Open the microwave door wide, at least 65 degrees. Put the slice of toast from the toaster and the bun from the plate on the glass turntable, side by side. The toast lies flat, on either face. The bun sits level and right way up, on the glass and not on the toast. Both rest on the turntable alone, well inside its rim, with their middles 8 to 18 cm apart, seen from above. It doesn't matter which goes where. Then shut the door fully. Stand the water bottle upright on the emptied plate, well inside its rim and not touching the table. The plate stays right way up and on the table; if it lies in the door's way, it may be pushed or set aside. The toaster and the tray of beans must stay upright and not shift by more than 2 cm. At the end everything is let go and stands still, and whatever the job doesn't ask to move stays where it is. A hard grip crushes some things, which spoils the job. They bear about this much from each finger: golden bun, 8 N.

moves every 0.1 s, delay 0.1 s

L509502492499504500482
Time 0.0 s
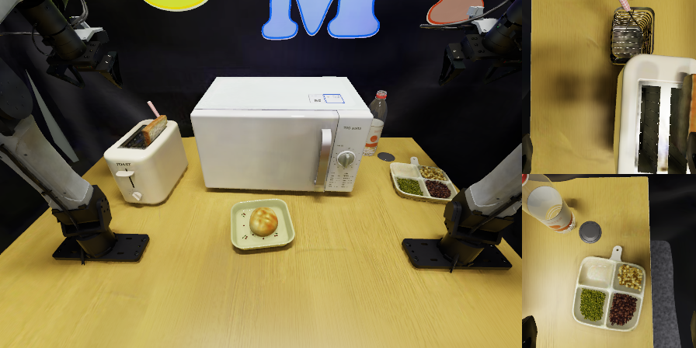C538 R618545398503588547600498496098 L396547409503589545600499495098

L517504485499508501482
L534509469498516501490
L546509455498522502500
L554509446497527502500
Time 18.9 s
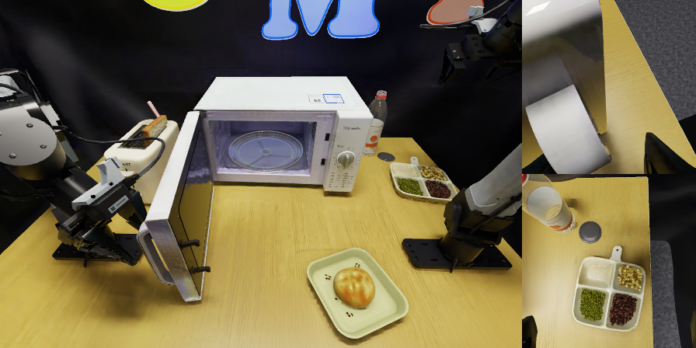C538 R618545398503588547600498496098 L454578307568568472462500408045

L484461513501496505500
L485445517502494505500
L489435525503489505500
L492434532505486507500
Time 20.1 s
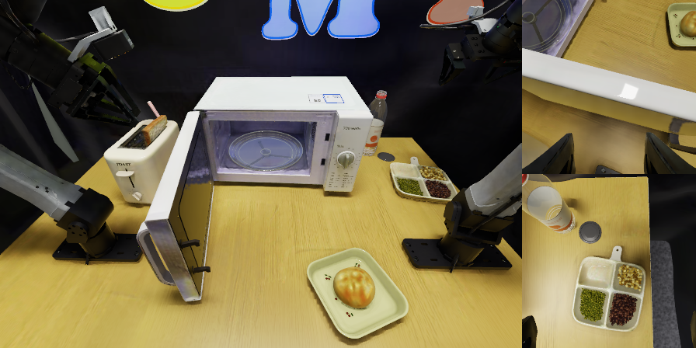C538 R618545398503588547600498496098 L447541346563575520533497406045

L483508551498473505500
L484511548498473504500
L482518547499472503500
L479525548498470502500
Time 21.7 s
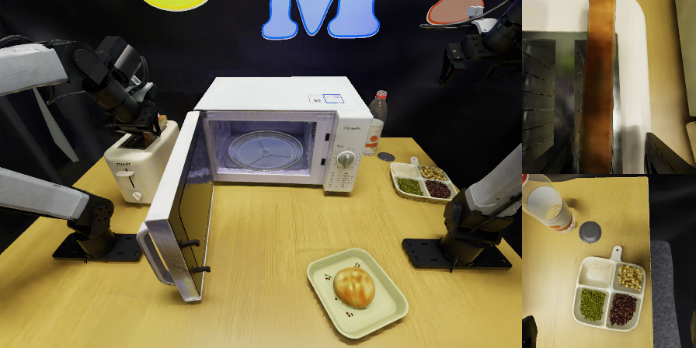C538 R618545398503588547600498496098 L423576399508584553599499487045

L500499506
L499499504
L499500503
L498501502
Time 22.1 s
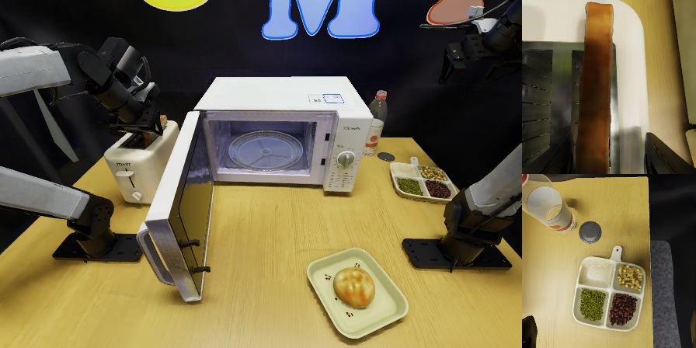C538 R618545398503588547600498496098 L424576400509583555599498487045

L498501502
L498501501
L498501500
L499501500
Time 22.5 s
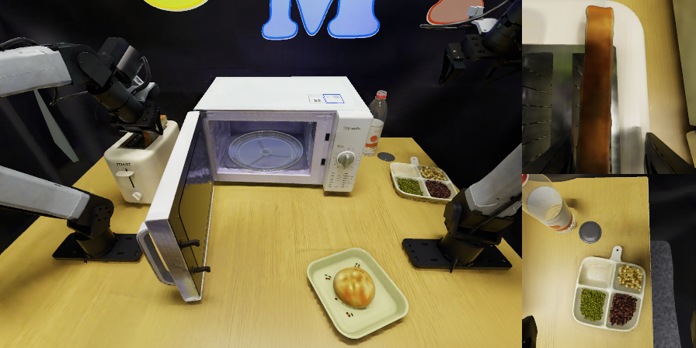C538 R618545398503588547600498496098 L424576401508583555599499487045

hold
hold
hold
hold
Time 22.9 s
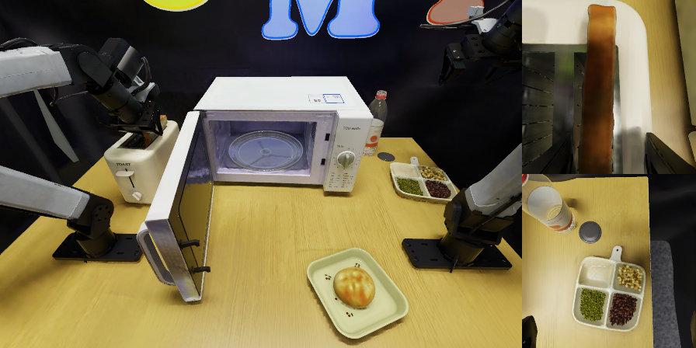C538 R618545398503588547600498496098 L423576401508583555599499487045

hold
L500500500500500500460
L500500500500500500460
L500500500500500500475
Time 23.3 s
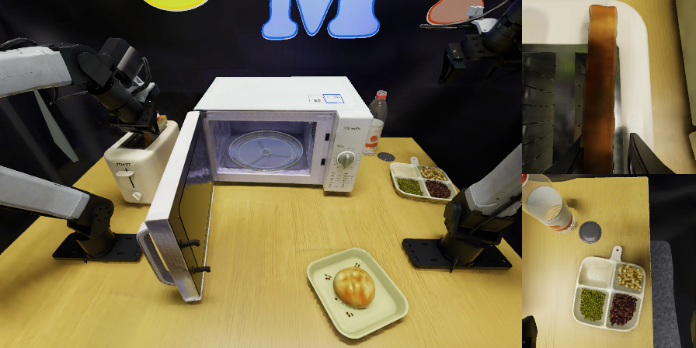C538 R618545398503588547600498496098 L423576401507583555599500487015

hold
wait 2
L501488500
L500475500
L500456499
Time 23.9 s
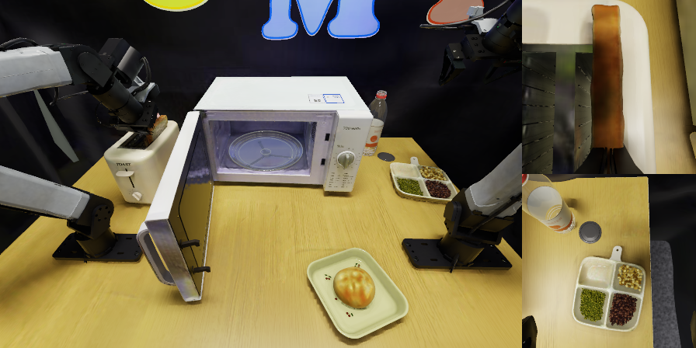C538 R618545398503588547600498496098 L423577401507583555599500487003

L500440499
L499439496
L498446493
L498460492497501501497
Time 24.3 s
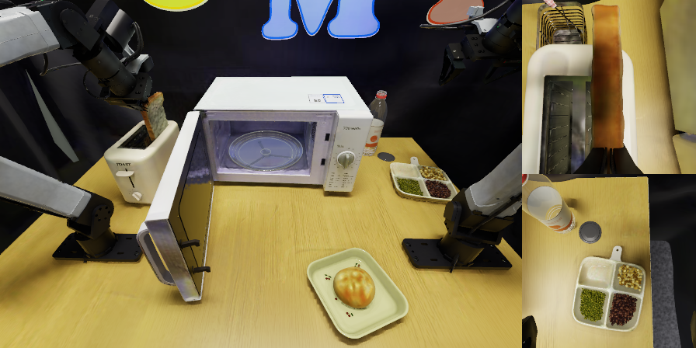C538 R618545398503588547600498496098 L424558403508582557599499488003

L497471491497501501497
L497487490496501501497
L497495491496501501497
L498497493
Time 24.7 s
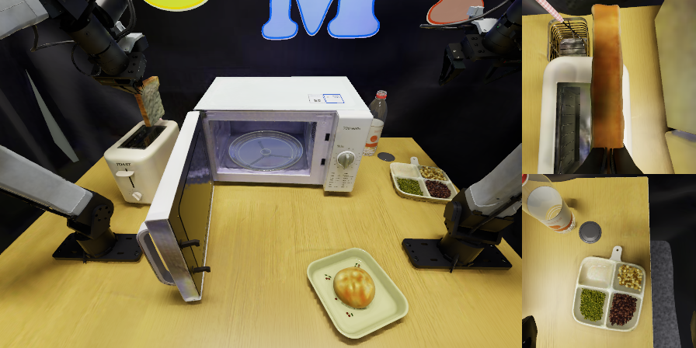C538 R618545398503588547600498496098 L424550403508582557599499487003

L499496495
L500494497
L500493497
L500494498
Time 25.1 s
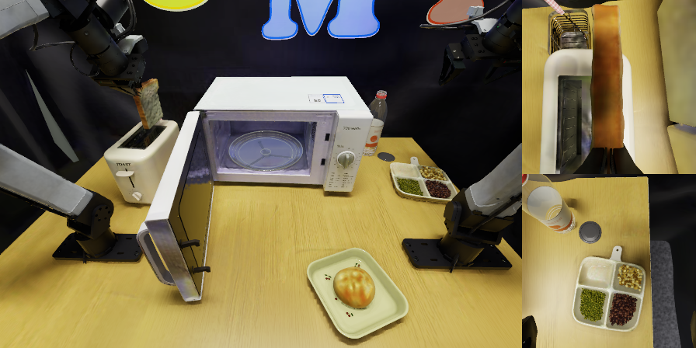C538 R618545398503588547600498496098 L423551401507584554599500487003

L500497498
hold
hold
hold
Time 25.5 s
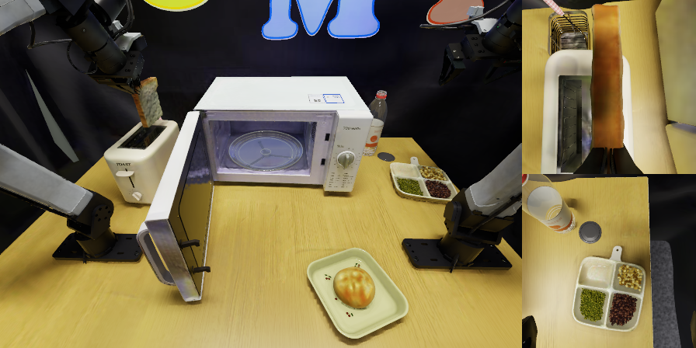C538 R618545398503588547600498496098 L423549401508584554599500487003

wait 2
L506495498504503502497
L512492496507507505497
L522485492513515511497
L528479490518520515497
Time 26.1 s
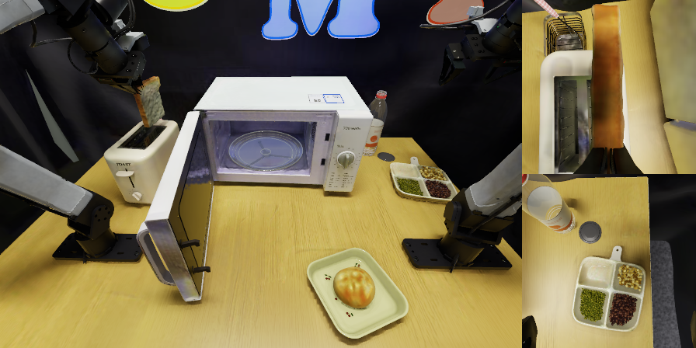C538 R618545398503588547600498496098 L426548399509583556598502481003

L531475490522522518497
L530474492525522520497
L531474493526522521497
L531473493527521521497
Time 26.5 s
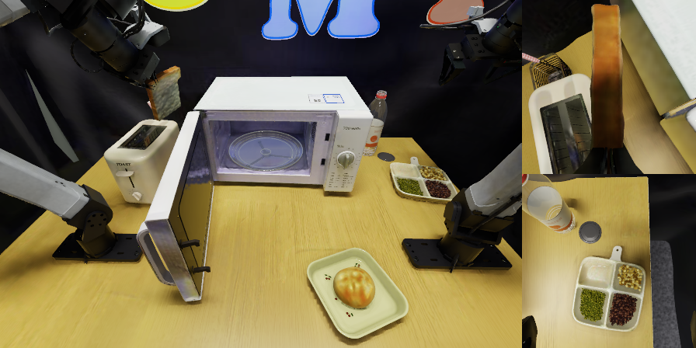C538 R618545398503588547600498496098 L439542393516573566586522454003

L535476490527521521497
L540478488527521521497
L549484483527522522497
L556489478526522522497
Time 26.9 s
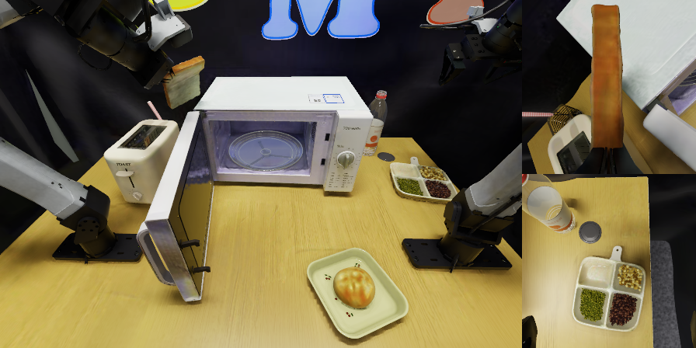C538 R618545398503588547600498496098 L453536386525560576562550440003

L562496472525520521497
L564501469523518519497
L565506467520515517497
L564507465518513514497
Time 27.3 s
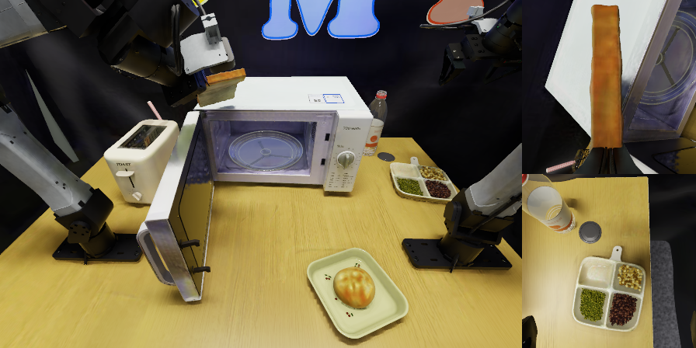C538 R618545398503588547600498496098 L471537375534552578533572438003

L564509464516512512497
L563512463515512512497
L555527467515509511497
L548541470515506511497
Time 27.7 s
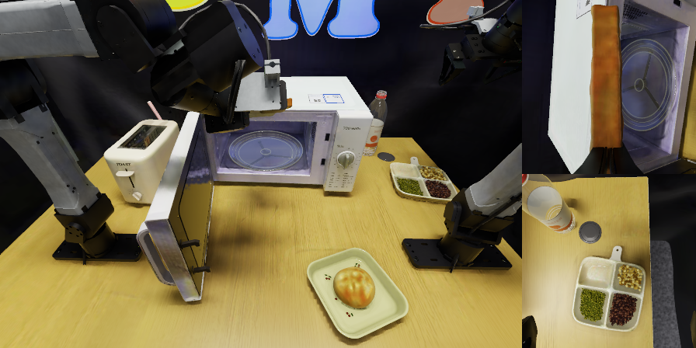C538 R618545398503588547600498496098 L495545361540548578505584446003

L529558481515500509497
L515572490514495507497
L501578503513489504497
L496574511512486499497
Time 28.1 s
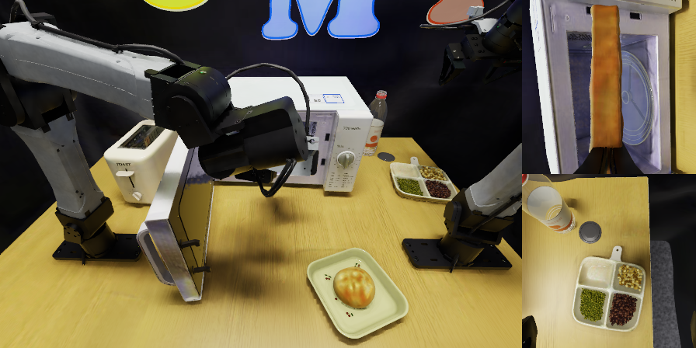C538 R618545398503588547600498496098 L505565354536544582491589456003

L493559528510481495497
L491546541509477492497
L490528555508474488497
L489518560508473486497
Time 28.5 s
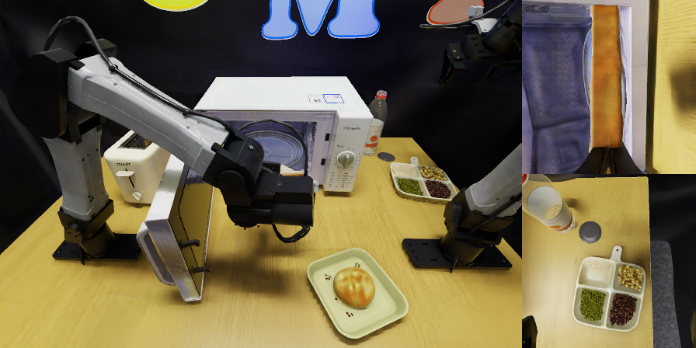C538 R618545398503588547600498496098 L504586362520540589497591460003

L492506556507476484497
L493501552507477484497
L492501548507479486497
L491502547507480487497
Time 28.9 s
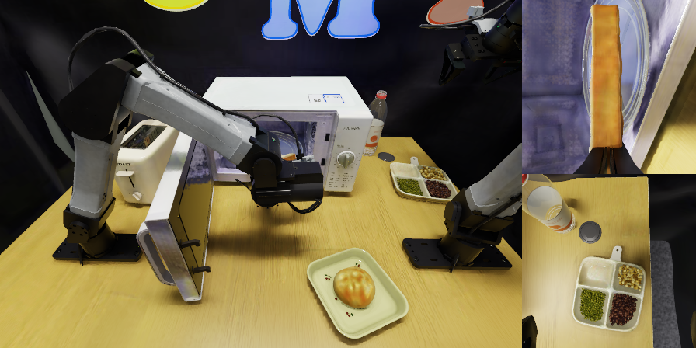C538 R618545398503588547600498496098 L502590381501537593522590463003

L488504543506483491497
L486504541506485493497
L486503536506489495497
L487504533506491496497
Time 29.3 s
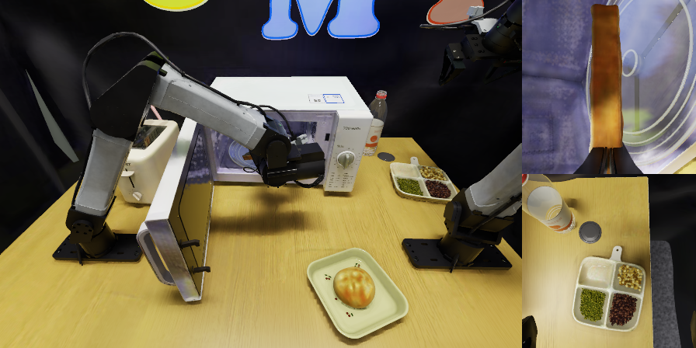C538 R618545398503588547600498496098 L499591396488537592539587470003

L488504530506494498497
L487506528505495501497
L485506527505496503497
L485503527505497502497
